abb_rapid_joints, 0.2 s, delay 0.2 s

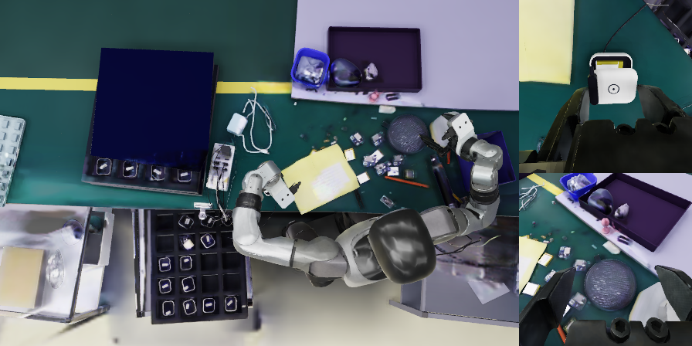R joints 0 -49 -49 -37 21 82 63, 236 -277 162, 74 31 -60, 37 -93 -3, 81. L joints -67 73 -69 4 14 -40 -72, 249 187 41, -2 1 -100, -34 94 1, 46. Camera 70 269 1400, 16 -5 -99, -32 -95 0
T_ROB_R: MoveAbsJ [-0.1,-48.7,-49.3,-36.8,20.5,81.9,62.7], vmax, fine, tool0;
T_ROB_R: g_MoveTo 81.4;
T_ROB_L: MoveAbsJ [-67.2,72.6,-69.3,3.7,14.0,-40.3,-72.5], vmax, fine, tool0;
T_ROB_L: g_MoveTo 46.1;

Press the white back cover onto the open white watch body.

T_ROB_L: MoveAbsJ [-67.1,72.9,-69.0,2.5,14.0,-39.6,-72.4], vmax, fine, tool0;
T_ROB_L: g_MoveTo 35.1;
